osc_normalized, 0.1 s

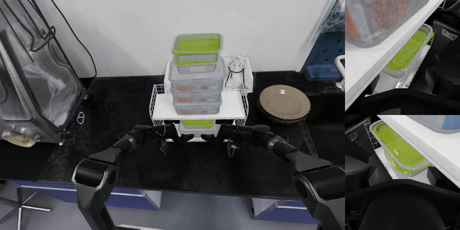R 447 -17 127, 40 79 -46, 87 -48 -7, 85. L 447 91 125, 47 -74 -48, -84 -54 2, 85. Camera 3 5 813, 59 18 -79, 12 -98 -13

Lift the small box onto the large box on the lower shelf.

[0.028, 0.005, -0.019, -0.005, 0.001, -0.016, -1.00, 0.028, -0.007, -0.021, -0.002, 0.001, 0.012, -0.98]
